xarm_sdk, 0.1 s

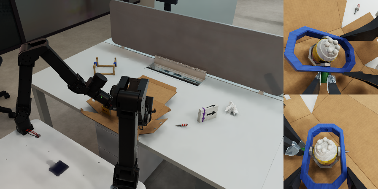R 345 -71 50, 49 69 -53, 81 -58 -1, 60. L 334 -10 51, 41 -70 -58, -53 -70 47, 11. Camera -411 -663 833, 67 48 -57, 58 -81 0
right.set_servo_cartesian([344.8, -70.8, 49.6, -179.2, -58.2, 53.6])
right.set_gripper_position(580)
left.set_servo_cartesian([333.9, -10.3, 51.2, 141.2, -41.4, -9.1])
left.set_gripper_position(109)

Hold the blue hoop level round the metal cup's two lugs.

right.set_servo_cartesian([344.5, -70.2, 50.2, -179.2, -58.3, 53.5])
right.set_gripper_position(482)
left.set_servo_cartesian([335.9, -11.4, 52.1, 141.3, -41.8, -9.1])
left.set_gripper_position(0)
